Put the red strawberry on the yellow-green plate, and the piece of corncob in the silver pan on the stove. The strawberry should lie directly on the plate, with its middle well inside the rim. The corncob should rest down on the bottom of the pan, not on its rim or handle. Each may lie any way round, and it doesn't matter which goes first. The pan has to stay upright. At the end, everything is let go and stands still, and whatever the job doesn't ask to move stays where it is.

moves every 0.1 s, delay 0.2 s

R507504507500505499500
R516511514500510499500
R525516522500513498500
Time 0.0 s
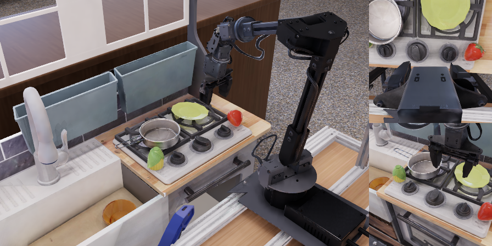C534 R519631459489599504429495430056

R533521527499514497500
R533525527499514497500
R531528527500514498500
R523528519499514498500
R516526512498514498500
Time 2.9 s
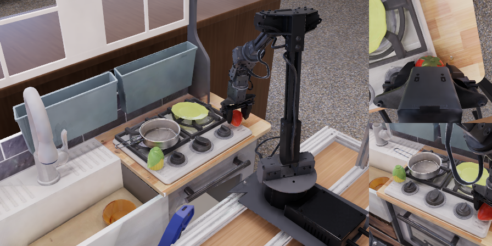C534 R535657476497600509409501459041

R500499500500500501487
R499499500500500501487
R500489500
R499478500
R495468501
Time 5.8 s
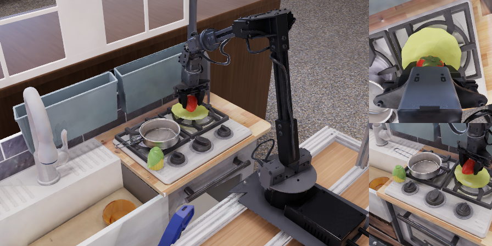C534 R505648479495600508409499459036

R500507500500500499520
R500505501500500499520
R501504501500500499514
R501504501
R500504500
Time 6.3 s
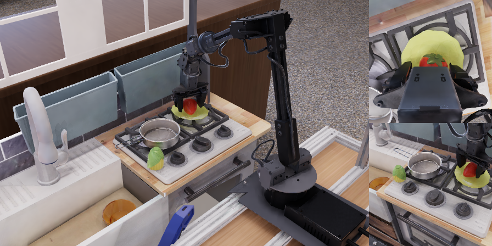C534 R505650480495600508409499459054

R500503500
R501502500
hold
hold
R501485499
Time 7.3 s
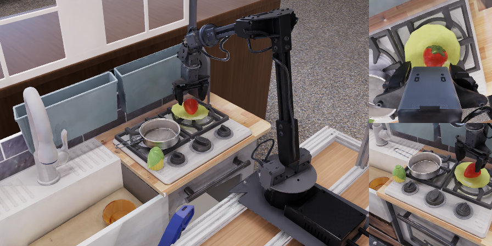C534 R505642477497600508407500464054

R481502449500507500500
R479501450501507500500
R480501451501506501500
R480502450500506501500
R481502450500507500500
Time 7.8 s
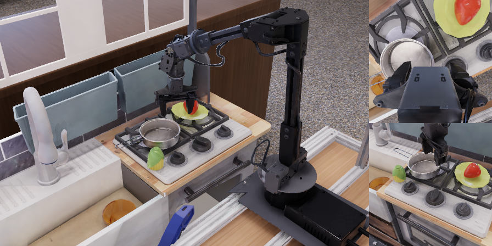C534 R496639455498600508402500481054

R480502451500507500500
R485509463500506500500
R491515476500506500500
R497516489500504500500
R500516495
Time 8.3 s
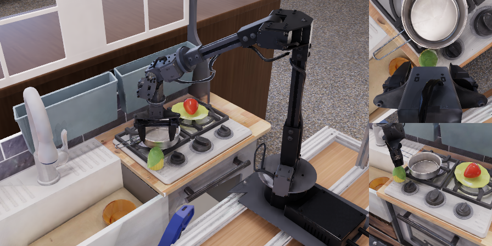C534 R486642434498600509400498497054

R501509499
R501504499
hold
hold
hold
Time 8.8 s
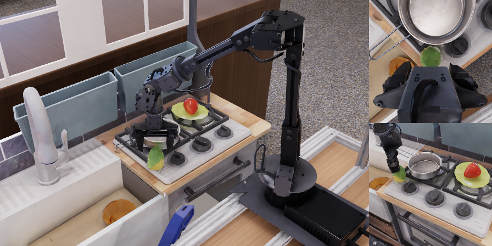C534 R486647432498600509400498499054

hold
R501503500
R501506501
R501508501
R501508501
R501507501
R501508502
R502506502
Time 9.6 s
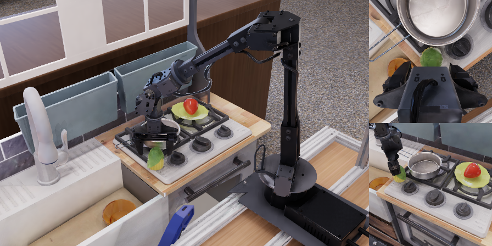C534 R486649432498600509400498499054

R502507502
R501507502
R501508502
R502506502
R502506502
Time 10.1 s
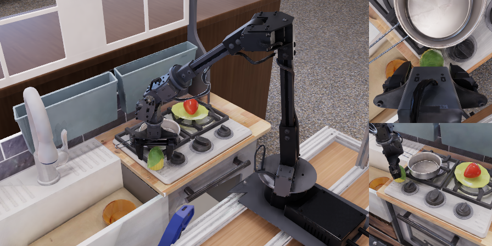C534 R485653432498600509400498498054

R501506501
R501504501
R501502501
R501500502
R502500502
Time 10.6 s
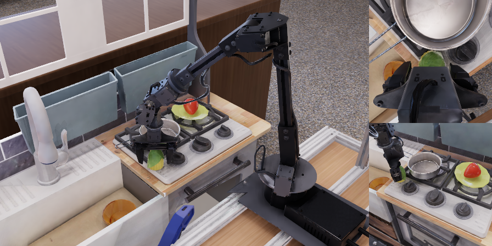C534 R485655432498600509400498498054

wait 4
R500500500500500500465
R500500500500500500465
R500500501500500500478
R500500500500500500487
R500500500500500500488
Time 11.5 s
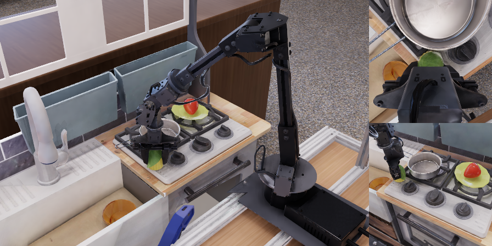C534 R486655432498600509400498498033

R500500500500500500488
R500486500
R500472500
R500459504
R497450509
R497466508
R498486504
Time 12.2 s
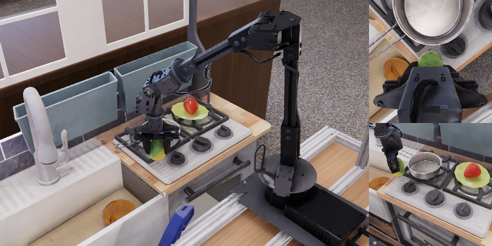C534 R487643433501600509400502498033

R500497500
hold
hold
hold
hold
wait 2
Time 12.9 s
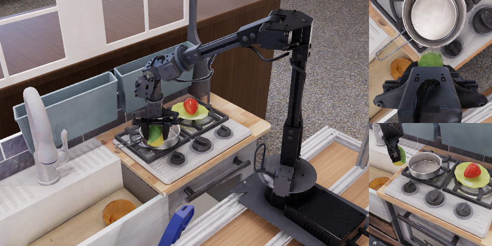C534 R486640434500600510400500499033

R501498516
R502497532
R503507544
R504517546
R504525529
R501527514
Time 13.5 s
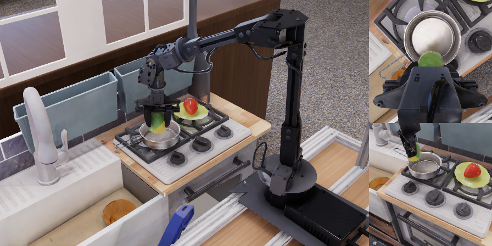C534 R487640446499599510400499497033

R500524503
R501519500
R502514500
R501511500
R501508500500500499515
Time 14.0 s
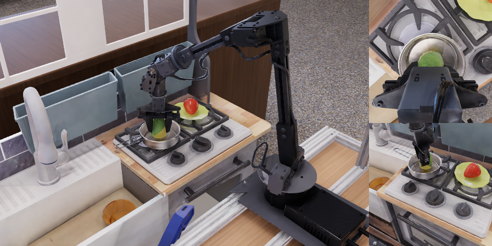C534 R487648452498599510400498499033

R501506499500500499515
R501504500500500500510
R501504500
R501504500
R501503500
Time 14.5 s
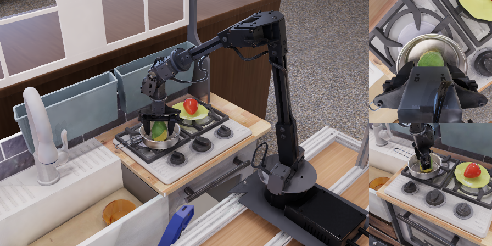C534 R487650452498599510400498499046

R500502500
hold
hold
hold
hold
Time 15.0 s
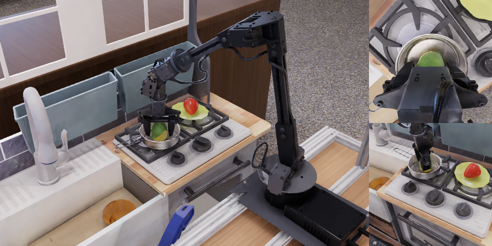C534 R487651452498599510400498499046

R500483498
R500465497
R500448495501500500510
R499437494502500502510
R502449491501499503506
R504462490
R502480492
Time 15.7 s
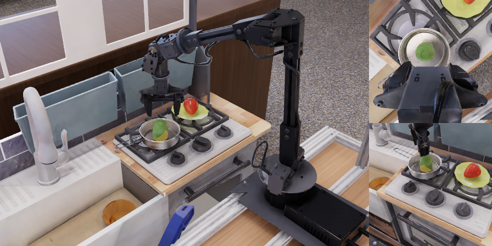C534 R490634451502600509400501501054

R498490496
R498496497
R498496497
R497497497
R498497497
R498497497
R499498498
